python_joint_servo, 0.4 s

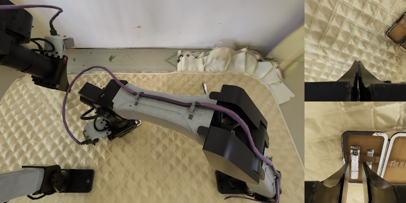R joints 65 132 106 -58 -13 -58, 185 103 21, -15 20 -97, 83 56 -1, 20. L joints -1 84 73 -63 9 15, 282 287 153, 28 -16 -95, -31 -95 7, 0. Camera 57 -3 547, 41 2 -91, 0 -100 -2
right.servo_j([1.132, 2.296, 1.855, -1.011, -0.221, -1.017])
right.gripper.move(0.020)
left.servo_j([-0.017, 1.470, 1.282, -1.091, 0.158, 0.260])
left.gripper.move(0.000)

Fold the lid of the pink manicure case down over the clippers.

right.servo_j([1.107, 2.290, 2.080, -1.231, -0.255, -1.066])
right.gripper.move(0.038)
left.servo_j([-0.017, 1.470, 1.283, -1.091, 0.158, 0.260])
